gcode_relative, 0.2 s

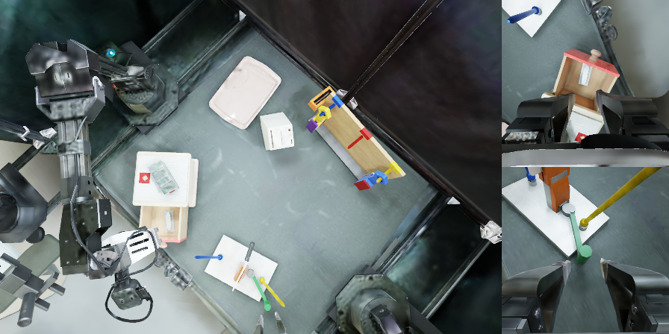R -207 -260 69, 48 54 -69, 83 -52 18, 34. L -254 117 196, 10 -3 -99, -89 45 -10, 25. Camera -29 -15 885, 11 10 -99, 69 -72 0

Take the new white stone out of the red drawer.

T1 G91 G1 X0.0 Y0.0 Z0.0 A0.0 B0.0 C0.0 S33.8
T2 G91 G1 X6.3 Y7.2 Z-23.6 A0.1 B0.5 C-5.1 S25.1
